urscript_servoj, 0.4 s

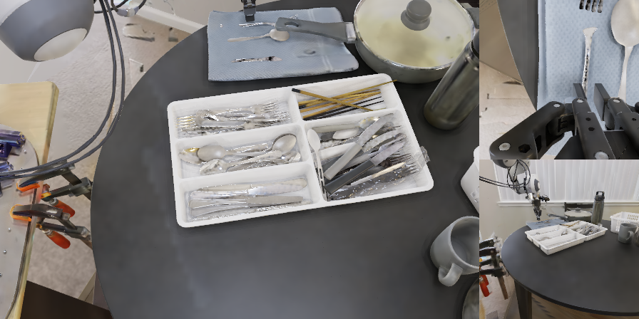R joints 24 75 33 -57 -43 123 -120, 579 521 50, 7 -1 -100, 1 -100 1, 16. Camera 517 -243 766, 1 45 -89, 100 -6 -2
servoj([0.4210, 1.3003, 0.5791, -0.9953, -0.7418, 2.1528, -2.1014])
rq_move(208)

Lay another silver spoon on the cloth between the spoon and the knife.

servoj([0.2188, 0.9156, 0.5941, -1.5800, -0.7003, 2.3167, -1.5685])
rq_move(206)
